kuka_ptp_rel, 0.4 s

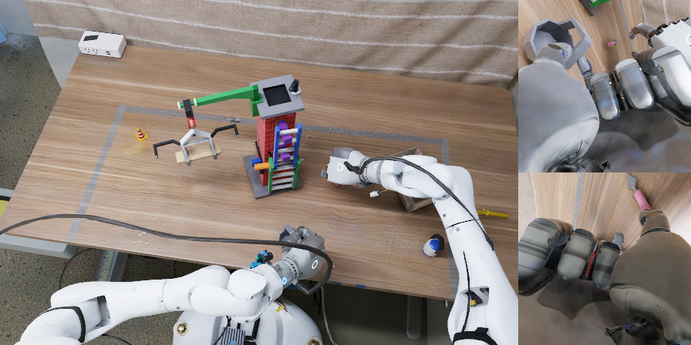R joints -16 -54 -37 -87 -89 59 -6, 597 -222 100, 52 -20 -83, -37 -93 -1, 32, tips -50 -142 234, -48 -182 234, -20 -143 134, 1 -143 131, 21 -149 124. L joints 31 28 71 -129 108 -21 -56, 395 -108 104, 75 34 -57, 46 -89 8, 10, tips -61 155 216, -61 174 217, -32 149 122, -11 151 120, 9 156 112. Camera 32 -62 1116, 47 6 -88, 12 -99 0

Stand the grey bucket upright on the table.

R: GRIP(31.1)
L: PTP_REL {A1 0.87, A2 0.52, A3 0.37, A4 1.66, A5 1.14, A6 1.41, A7 2.50}
L: GRIP(0.0)
